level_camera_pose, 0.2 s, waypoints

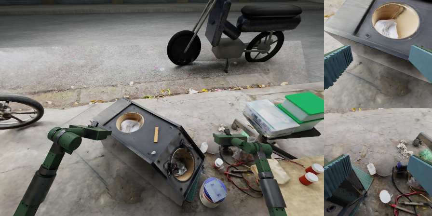R 383 753 542, -2 68 74, 100 1 3, 86. L -332 625 476, 16 76 63, 97 0 -24, 86. Base. Camera 1059, 0 69 73, 100 0 0
R596688385498568574600501503086 L417656369516576563597500476086 B500500500

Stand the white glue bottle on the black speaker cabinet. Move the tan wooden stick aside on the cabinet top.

B507501499
